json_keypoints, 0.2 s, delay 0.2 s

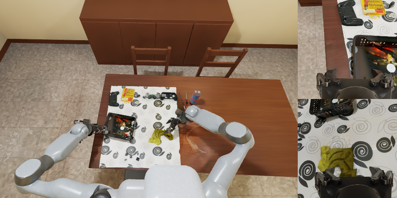R 482 -98 57, -10 52 -85, 94 -24 -26, 89. L 484 401 79, 47 -21 -86, -19 -97 13, 89. Camera 60 28 1347, 47 1 -89, 2 -100 0
{"right": {"points": [493.7, -160.4, 158.8, 430.9, -84.4, 71.2, 533.2, -111.0, 43.1]}, "left": {"points": [427.7, 425.5, 181.7, 474.1, 347.4, 86.1, 494.6, 453.9, 71.6]}}

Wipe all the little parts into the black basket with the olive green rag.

{"right": {"points": [506.2, -125.0, 159.9, 438.5, -57.7, 68.8, 543.3, -75.8, 43.2]}, "left": {"points": [427.5, 425.5, 181.6, 474.1, 347.4, 86.1, 494.4, 453.9, 71.5]}}
